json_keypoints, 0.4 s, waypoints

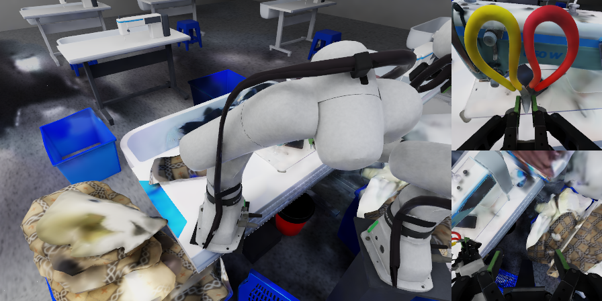R 348 -335 377, 45 0 -89, 0 -100 0, 86. L 356 -35 113, 66 60 -46, 71 -69 12, 17. Camera -525 168 739, 75 15 -64, 20 -98 0
{"right": {"points": [293.1, -334.8, 484.3, 347.8, -282.0, 377.4, 347.4, -387.6, 377.3]}, "left": {"points": [277.1, -106.4, 168.8, 369.1, -47.7, 115.5, 342.8, -22.3, 110.9]}}

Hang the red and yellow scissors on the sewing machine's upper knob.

{"left": {"points": [276.1, -104.2, 168.8, 361.7, -39.7, 114.0, 347.4, -25.9, 111.6]}}
